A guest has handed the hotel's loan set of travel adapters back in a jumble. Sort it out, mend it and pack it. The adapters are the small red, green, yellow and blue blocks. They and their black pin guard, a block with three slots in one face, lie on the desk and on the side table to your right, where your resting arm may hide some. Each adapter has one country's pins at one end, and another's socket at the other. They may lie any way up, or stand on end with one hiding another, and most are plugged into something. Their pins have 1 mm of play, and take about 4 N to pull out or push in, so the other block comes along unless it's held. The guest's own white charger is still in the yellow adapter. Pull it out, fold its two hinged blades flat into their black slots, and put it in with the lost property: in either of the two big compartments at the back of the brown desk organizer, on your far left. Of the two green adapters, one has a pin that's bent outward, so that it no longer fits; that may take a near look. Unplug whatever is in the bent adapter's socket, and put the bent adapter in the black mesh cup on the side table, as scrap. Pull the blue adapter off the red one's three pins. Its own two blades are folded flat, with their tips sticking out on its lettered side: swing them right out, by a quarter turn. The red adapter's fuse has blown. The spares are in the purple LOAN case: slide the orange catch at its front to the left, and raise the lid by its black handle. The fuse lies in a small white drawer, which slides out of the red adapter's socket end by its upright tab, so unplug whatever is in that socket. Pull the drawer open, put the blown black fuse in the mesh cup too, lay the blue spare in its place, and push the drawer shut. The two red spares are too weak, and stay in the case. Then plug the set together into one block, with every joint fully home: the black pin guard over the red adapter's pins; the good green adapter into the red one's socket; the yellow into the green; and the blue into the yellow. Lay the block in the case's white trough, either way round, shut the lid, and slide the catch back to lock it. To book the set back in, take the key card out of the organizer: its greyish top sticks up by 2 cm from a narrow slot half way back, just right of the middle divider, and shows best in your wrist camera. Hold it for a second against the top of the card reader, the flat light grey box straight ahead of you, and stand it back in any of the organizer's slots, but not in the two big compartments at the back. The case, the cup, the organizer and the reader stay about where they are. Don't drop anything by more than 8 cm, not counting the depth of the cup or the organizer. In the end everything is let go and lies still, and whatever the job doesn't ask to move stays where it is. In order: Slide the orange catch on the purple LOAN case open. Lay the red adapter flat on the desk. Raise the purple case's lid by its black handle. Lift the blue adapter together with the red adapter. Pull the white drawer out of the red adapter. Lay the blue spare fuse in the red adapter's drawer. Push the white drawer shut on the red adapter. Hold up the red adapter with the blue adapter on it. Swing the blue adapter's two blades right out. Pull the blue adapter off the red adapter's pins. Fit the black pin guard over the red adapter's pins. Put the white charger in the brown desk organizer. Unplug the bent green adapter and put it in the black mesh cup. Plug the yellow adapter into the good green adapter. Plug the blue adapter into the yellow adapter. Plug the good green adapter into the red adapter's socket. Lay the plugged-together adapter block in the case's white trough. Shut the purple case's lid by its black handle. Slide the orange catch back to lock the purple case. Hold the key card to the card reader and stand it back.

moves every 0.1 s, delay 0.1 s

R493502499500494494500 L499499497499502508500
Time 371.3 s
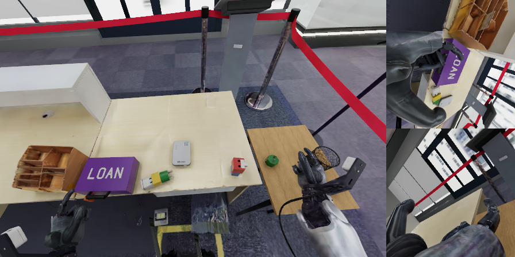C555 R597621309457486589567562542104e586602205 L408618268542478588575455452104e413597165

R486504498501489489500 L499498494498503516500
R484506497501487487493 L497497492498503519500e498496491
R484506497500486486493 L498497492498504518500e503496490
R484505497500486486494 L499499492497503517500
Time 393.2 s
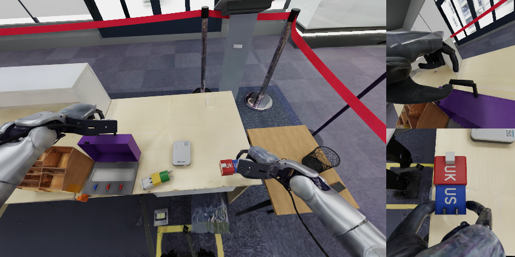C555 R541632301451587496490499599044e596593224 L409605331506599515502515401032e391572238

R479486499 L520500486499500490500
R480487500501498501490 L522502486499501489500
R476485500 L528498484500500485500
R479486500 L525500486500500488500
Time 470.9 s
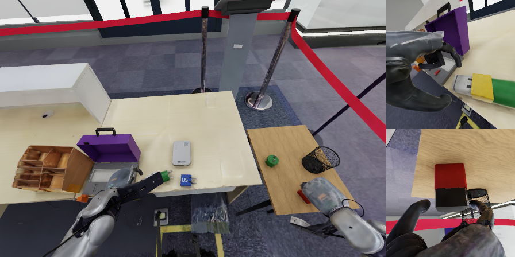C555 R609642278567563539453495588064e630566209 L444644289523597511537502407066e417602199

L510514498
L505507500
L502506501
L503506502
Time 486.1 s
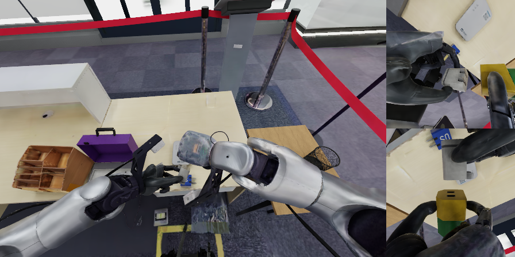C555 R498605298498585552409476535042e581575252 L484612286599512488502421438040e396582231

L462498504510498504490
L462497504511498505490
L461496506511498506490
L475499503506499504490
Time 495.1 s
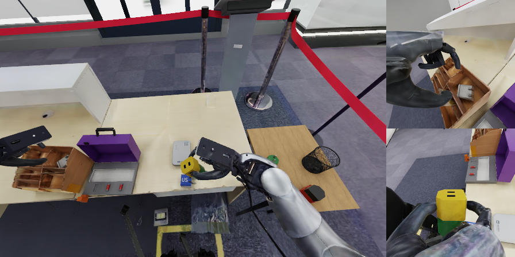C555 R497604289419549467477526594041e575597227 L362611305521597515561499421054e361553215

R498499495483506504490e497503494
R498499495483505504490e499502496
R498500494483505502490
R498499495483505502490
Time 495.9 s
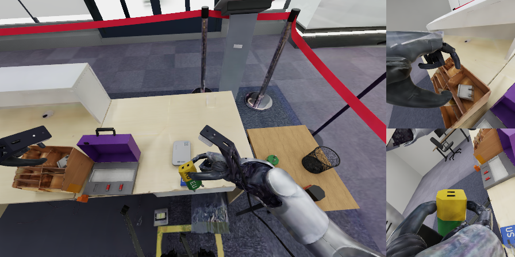C555 R496603286410521463489572569041e583593232 L362611305521597515561499421054e361553215

R501499497483503500490e519478524
R501499499491501499490e511485515
hold
hold
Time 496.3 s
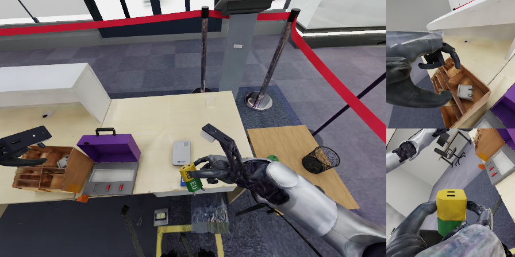C555 R497603285409516463491581558041e588587238 L362611305521597515561499421054e361553216

R499501498
R499501498
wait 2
L511500504501503500500e502502503
L542499513502514499500e507506512
L586496523503530497500e516512523
L625491524505543496500e526516535
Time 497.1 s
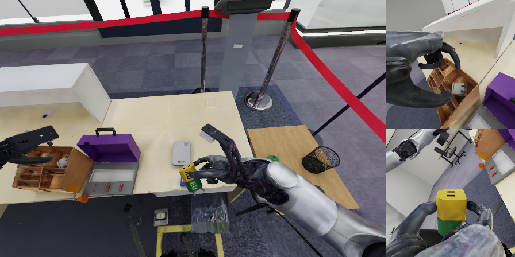C555 R497603285409516462491581558041e588587238 L378610310524596513544501410054e365555221

L652483516507551496500e535517542
L665474500508556498500e544515546
L602480496505534498500e529508529
L599476484506535500500e533504529
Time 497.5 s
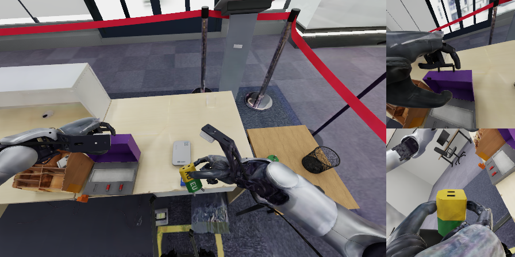C555 R497603285409516462491581558041e588587238 L428604313531595504484509402054e376560234

L616472466509547505500e545503535
L635462450510554503500e557501539
L609464447510547505500e556496532
L583469450509538506500e549494525
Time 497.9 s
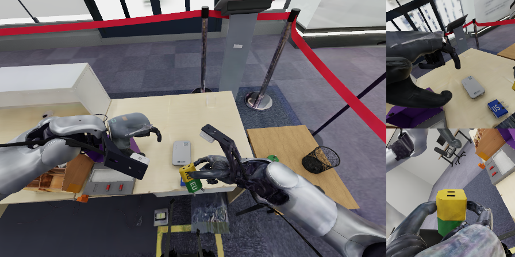C555 R497603285409516462491581558041e588587238 L475592297522598497423515438054e394561247

L559477459507528505500e539494517
L535486474505516503500e524496509
L514494488502507501500e510498503
L503499496
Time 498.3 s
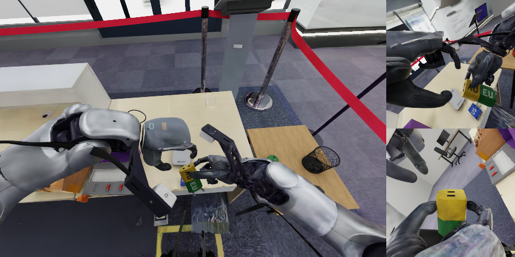C555 R496603285409516462491581558041e588587238 L491585286516599499409515462054e406559253

hold
hold
hold
L501512499500500500510
L502522499500501500510
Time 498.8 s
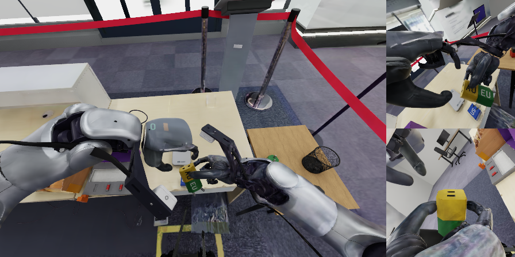C555 R496603285409516462491581558041e588587238 L492586286516599500409515462058e407560253

L502519497499501500506
L502516498499500499505
L503516498
L502517497
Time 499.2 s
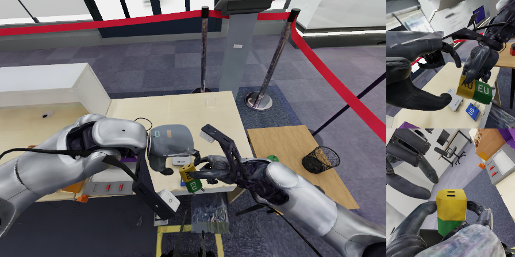C555 R496603285409516462491581558041e588587238 L492594286517599500409516462064e407562252

L502510498
L502508499
L502508499
L501509498
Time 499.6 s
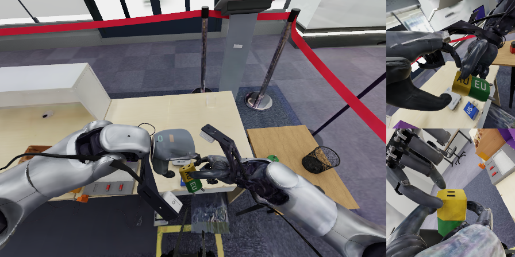C555 R496603285409516462490581558041e588587238 L493597286517599500409516462064e408564251

L501508498
L501507499
L501506499
L501506499
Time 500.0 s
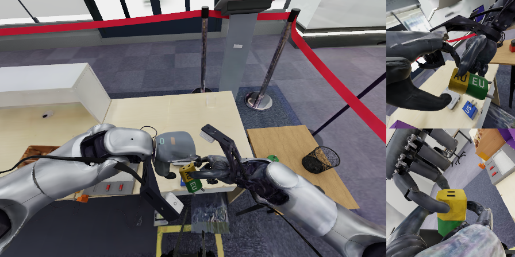C555 R496603285409516462490581558041e588587238 L493599285517599499409516462064e409565250

L502506498
L501504498500501500491
L500502499500501500491
L500501500500500500481
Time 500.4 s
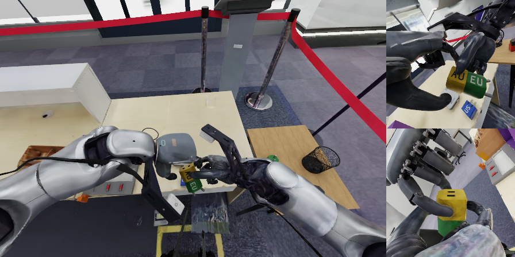C555 R496603285409516462490581558041e588587238 L494601285517599499408516463061e409566250

L500501500500500500481
L500501499500500500481
L500501499500500500481
L500501500500500500491
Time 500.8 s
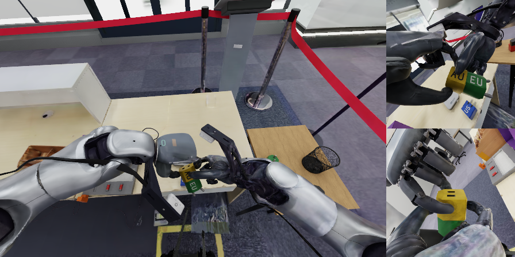C555 R496603285409516462490581558041e588587238 L494601285517599499408516463044e409566250

L500501500500500500491
L500500500500500500491
L500500500
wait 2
R500500501500500500527
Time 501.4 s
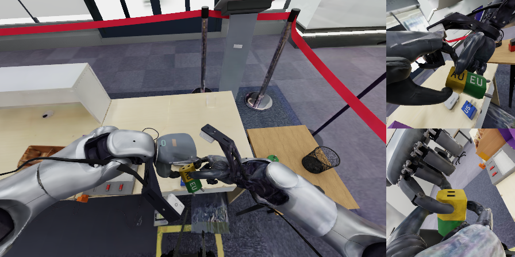C555 R496603285409516462490581558041e588587238 L494601285517598500408516463044e409566250

R500500501500500500527
R500500500500500500516
hold
hold
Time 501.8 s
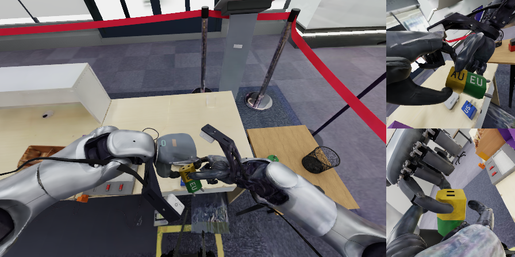C555 R496603285409516462490581558060e588588237 L494601285517599500408516463044e409566250

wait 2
R502504494500505504500
R503507489499509507500
R504512486498509507500
R503507492499505504500e510499496
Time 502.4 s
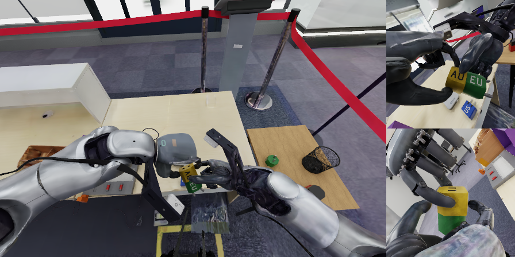C555 R497605283405510470490580559060e590590233 L494601285517599500408516463044e409566250

R503507494499504503500e511495501
R504505496500505502500
R502506493499504503500
R501505493499503503500
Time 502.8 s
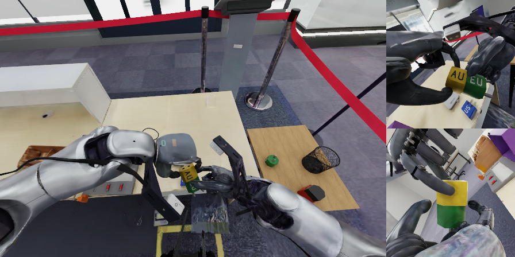C555 R498607280403504477489581558060e592591230 L494601285517599500408516463044e409566250

R502505495499504503500
R503504495500504503500
R502505494500504503500
R502503497500503501491
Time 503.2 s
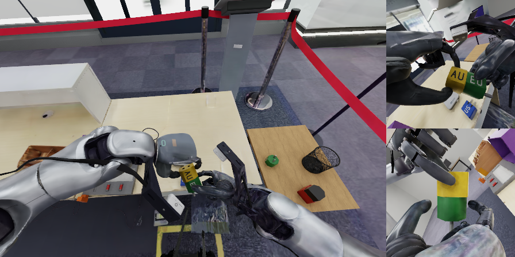C555 R499608278402499482489580559060e593593227 L494601285517599500408516463044e409566250

R501502499499501500491
R500500500500500500481
R500500500500500500481
R500500500500500500481
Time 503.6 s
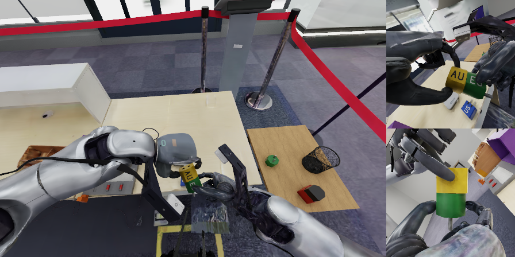C555 R499609277401499483490581558042e593593226 L494601285517598499408516463044e409566250

R500500500500500500481
R500500500500500500491
R500500500500500500491
R500500500500500500491
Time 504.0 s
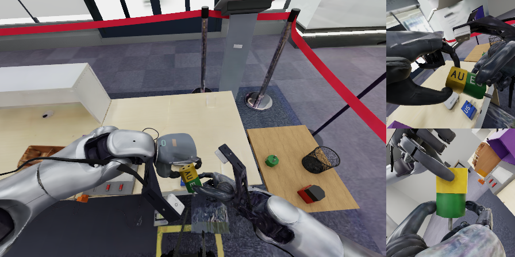C555 R499609277401499483489581558042e593593225 L494601285517598499408516463044e409566250

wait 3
R501502497 L498498502
R502504495 L497497505
R503505494 L496496507
R503504496 L497497505
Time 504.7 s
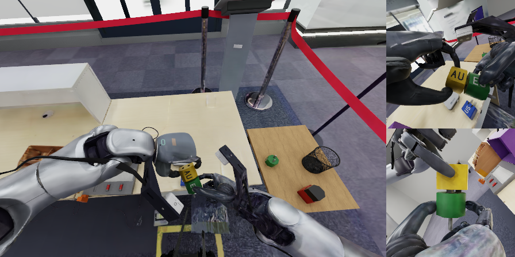C555 R499609277401499483489580558042e593594225 L493600286517598499408516464044e409565251

R502504496 L497497505
R502504496 L497497504
R502504496 L497496505
R502504495 L498496504
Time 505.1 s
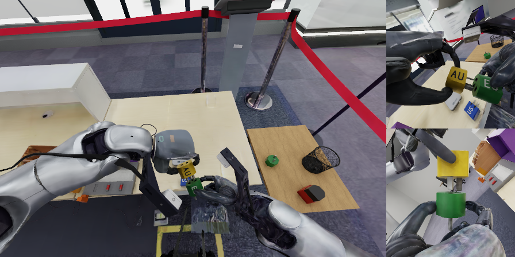C555 R500611275401499483490581558042e594594223 L492599288517599500408516463044e409564251

R502503496 L498496503
R501502497 L499497501
hold
hold
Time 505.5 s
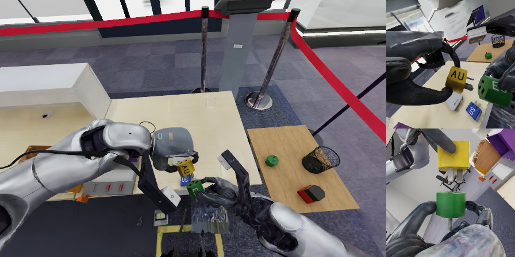C555 R501611274401499483489581558042e595594223 L492599288517599500408516463044e409564251

hold
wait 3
R514502504501502496490
R529502508502504492490
R536503511503504490490
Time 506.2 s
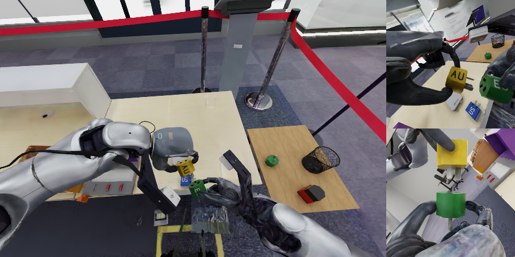C555 R506612275401505486495580559042e598592222 L492598288517599500408516463044e409564251

R524501509502503494490
R525501509502503494490
R531500509502504492490
R537501512503505490490
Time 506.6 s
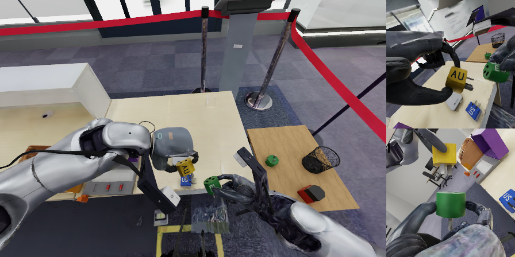C555 R515613278402514489505579561042e604589222 L492598288517599500408516463044e409564251

R524500508502503494490
R524501509502503494490
R530501510502504492490
R536501512503505490490
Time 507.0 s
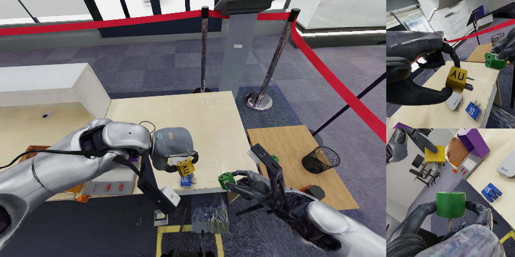C555 R527614281403525495516576563042e611584221 L492598288517599500408516463044e409564251

R524500508502503494490
R524500508502503494490
R530501510503504492490
R537501512503505490490
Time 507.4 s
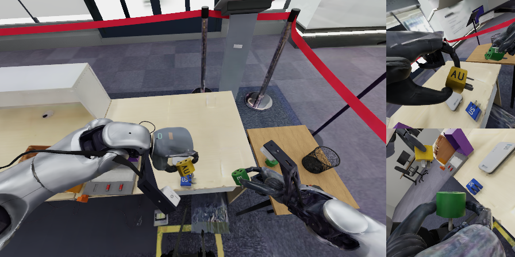C555 R540615285407537502529570565042e617579220 L492598288517599500408516463044e409564251

R525500508502503493490
R524500508502503494490
R530501510502504492490
R537501512503505490490
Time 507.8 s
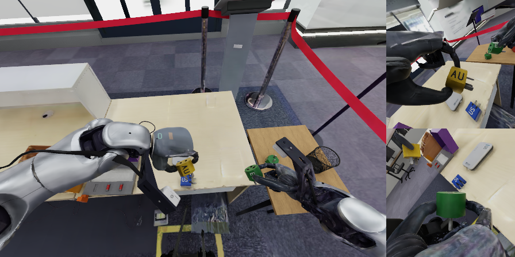C555 R551616288412547507539565565041e621575218 L492598288517599500408516463044e409564251

R525500508502503494490
R524500508502503494490
R530501510503504492490
R537501512503505490490
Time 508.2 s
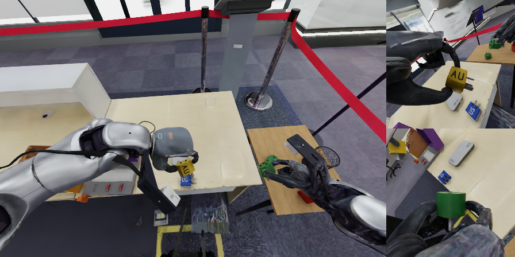C555 R562616292418555513549558565041e625571217 L492598288517599500408516463044e409564251

R525500508502503493490
R524500508502503494490
R530501510502504492490
R536501512503505490490
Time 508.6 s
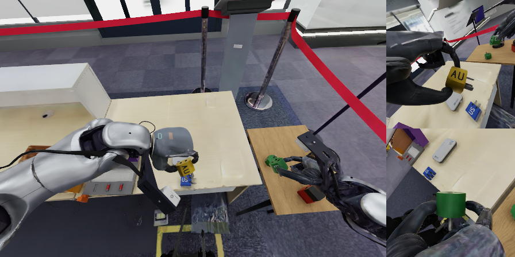C555 R572617295424562518557551564041e627568216 L492598288517599500408516463044e409564251

R524500508502503494490
R524501507501503494490
R531501509502504492490
R536501511503505490490
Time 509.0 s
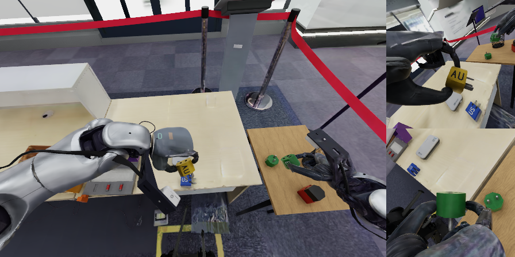C555 R586618299434571524567541562041e629565216 L492598288517599500408516463044e409564251

R523501507502503494490
R523501507502503494490
R530502509502504492490
R536501510502505491490
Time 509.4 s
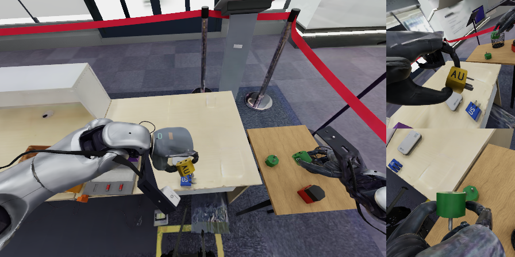C555 R595618301441576529573533560041e629564216 L492598288517599500408516463044e409564251

R523500507502503494490
R523501507502503494490
R530502509502503492490
R535502510502504491490
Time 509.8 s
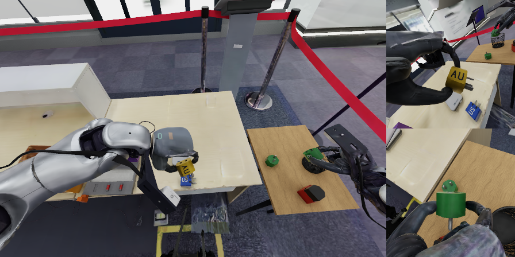C555 R609619305453581534579522557041e630563216 L492598288517599500408516463044e409564251

R522500507502503494490
R521501507502503494490e497507500
R529502510502504492490e495508502
R534504509502505492490
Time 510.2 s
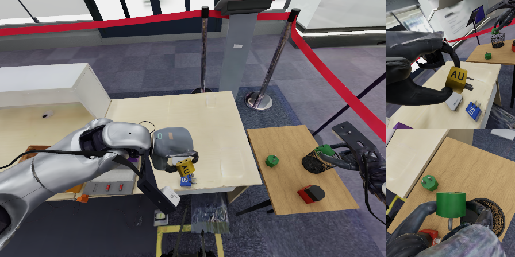C555 R620620309464585539584511553041e629564217 L492598288517599500408516463044e409564251

R521502507502503495490
R517505506502503495490
R517509507502502495490
R516510506501502496490
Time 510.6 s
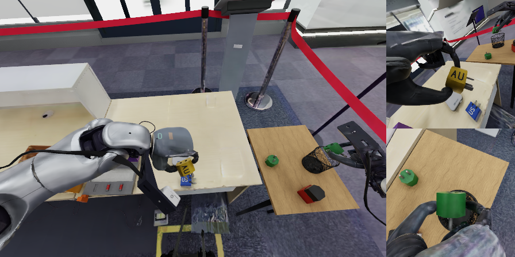C555 R628622311472586543586503550041e627566218 L492598288517599500408516463044e409564251

R509506504
R503508502
R500510501
R499511500
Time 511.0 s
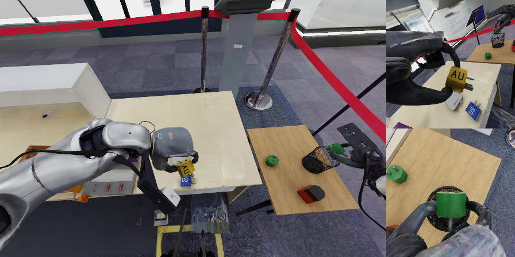C555 R632625312476587544587500549041e625569220 L492598288517599500408516463044e409564251

R499509500e493511499
R499508500e493511498
R499509499
R499508500
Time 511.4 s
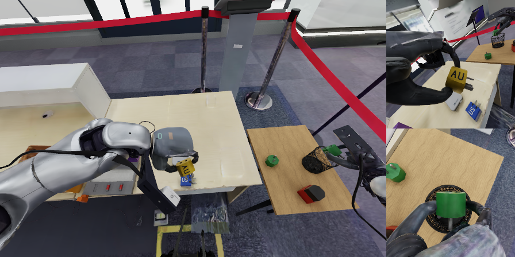C555 R632629312475587543587500549041e623572220 L492598288517599500408516463044e409564251

R500506501
R500504501
R499502501500501500522
R499500501500500500522
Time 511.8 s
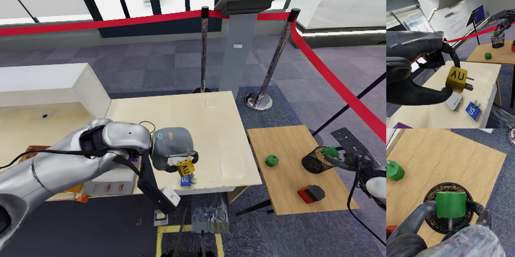C555 R632631312476587543587500549044e622573220 L492598288517599500408516463044e409564251

R499499501500500500513
hold
hold
hold
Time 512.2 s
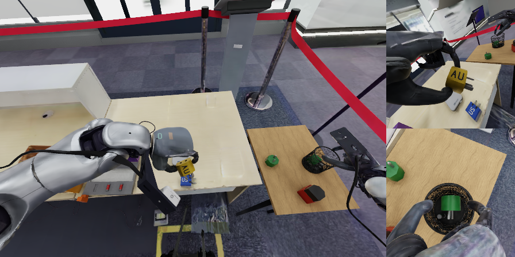C555 R632631312476587543587500549055e622573220 L492598288517599500408516463044e408564251

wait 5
R500485500 L499499501500495497490
R501470500 L498498501500491494490
R503466500 L496501499499491493490
R488478498505496501505 L496501499498490492490
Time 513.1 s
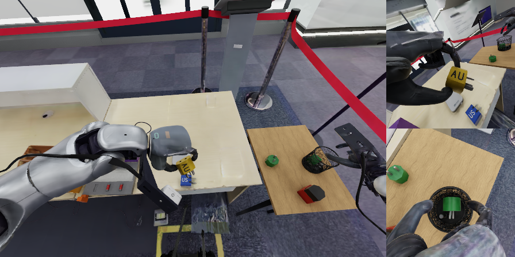C555 R631622312476587543587500549055e625570218 L491597289524597502414522455044e406567249

R473489497509492502505 L495500499499488491490
R476498495506493502500 L496501498499491494490
R476504495505497501505 L496502497498493495490
R471507495507500501505e489521491 L497500499499491493490
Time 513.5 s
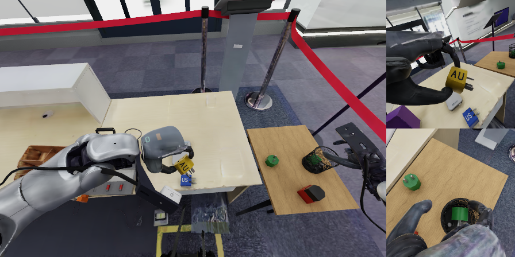C555 R623619311471582549583496556058e626569215 L490596289532594505422530444044e403572245

R462512494506499502500e484527490 L497501499499490493490
R477511494503500503500 L498503498499495496490
R479513495500504502505 L498501498499495495490
R475515496500507501505 L498499500499492494490
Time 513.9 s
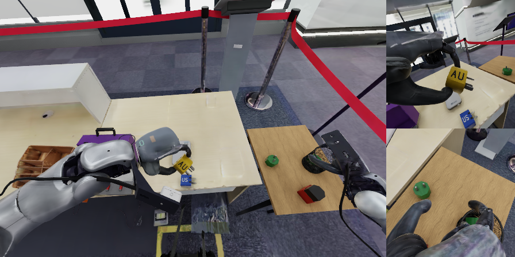C555 R612622309472578556585493553061e621578213 L489595290540591509433536435044e401576240

R463520496500506502500e471532497 L497500499499490493490
R477513497500504501500e477526494 L498501498499494496490
R479518495496507502500 L498502498499495496490
R477522496494510501500 L498499500500492493490
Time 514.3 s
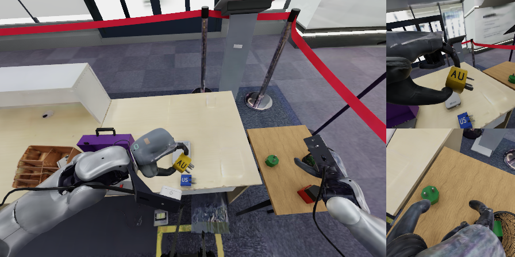C555 R602628308477579557589494545063e610588211 L488594290546588513443541429044e400580236

R470523498494509502500 L497500499499490492490
R475522498493508502500 L497501498499491493490
R481529490490511503500e413537485 L498501498499492494490
R479527490492509505500e435519496 L498501498499493495490
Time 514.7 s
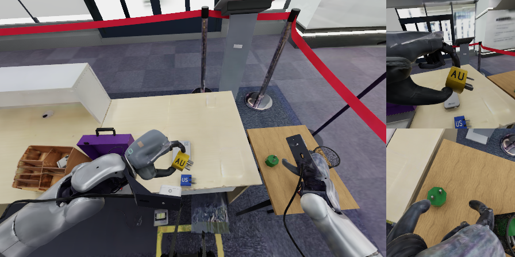C555 R593636307485584551594496535063e590599209 L487593290553583520458546422044e400584232

R483516496495506503500 L499500498499495496490
R489511498496504502500 L500500499500496497490
R495505500 L499499500500492494490
R498502500 L498497500499488490490
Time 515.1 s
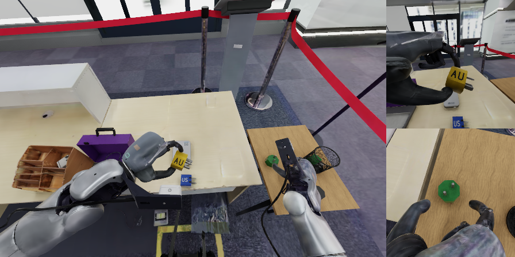C555 R588641306485586548596500530063e574603209 L486592291556579525468549419044e400587227

Re482501500 L498498498499486489490
Re478501500 L498499497499486489490
R498502499 L498499497498488489490
L498499497498488490490
